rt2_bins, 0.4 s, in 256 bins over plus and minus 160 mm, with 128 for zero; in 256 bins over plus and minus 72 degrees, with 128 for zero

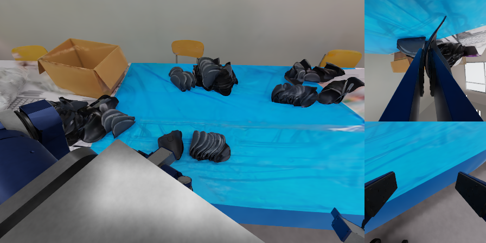R 578 -372 131, 75 3 -67, 3 -100 -2, 86. L 322 442 153, 10 90 -43, -99 13 5, 4. Base. Head 35 49. Camera 105 36 855, 53 39 -75, 58 -81 -1

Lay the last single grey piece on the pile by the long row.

0 128 128 128 128 128 128 0 132 125 131 126 192 94 255 128 128 128 128 128
